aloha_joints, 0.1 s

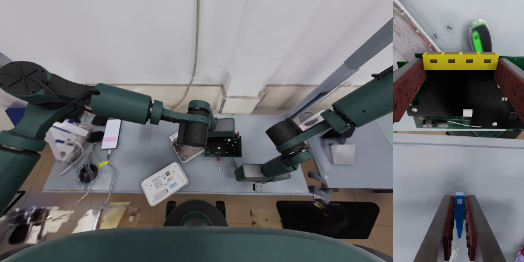R joints 24 81 124 113 -115 32 -66, 350 -210 46, -9 11 -99, 0 99 11, 7. L joints -29 108 21 -78 -90 53 -95, 520 -89 97, 14 -29 -95, -9 -96 28, 55. Base. Head 0 66. Camera 305 -1 626, 41 0 -91, 0 -100 0
[-0.515, 1.889, 0.366, -1.369, -1.578, 0.923, -1.654, 0.64, 0.416, 1.411, 2.162, 1.969, -2.009, 0.555, -1.159, 0.09, 0.000, 0.000, 0.000, 0.001, 1.151]

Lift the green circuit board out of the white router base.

[-0.512, 1.900, 0.369, -1.358, -1.568, 0.911, -1.630, 0.16, 0.416, 1.399, 2.149, 1.980, -2.042, 0.545, -1.141, 0.00, 0.000, 0.000, -0.001, 0.000, 1.152]
